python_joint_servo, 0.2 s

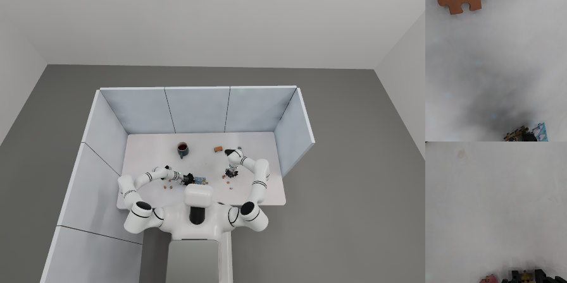R joints 60 90 -155 -56 -95 -60 -137, 364 -213 14, 0 -1 -100, -8 -100 0, 24. L joints -37 -93 145 69 85 35 102, 323 55 13, 10 -58 -81, 84 -38 38, 0. Camera -163 -49 1430, 50 -2 -87, 0 -100 2
right.servo_j([1.051, 1.566, -2.704, -0.976, -1.666, -1.046, -2.387])
right.gripper.move(0.024)
left.servo_j([-0.641, -1.615, 2.535, 1.197, 1.478, 0.617, 1.787])
left.gripper.move(0.000)

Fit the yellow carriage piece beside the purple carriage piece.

right.servo_j([1.051, 1.573, -2.705, -0.970, -1.667, -1.043, -2.388])
right.gripper.move(0.025)
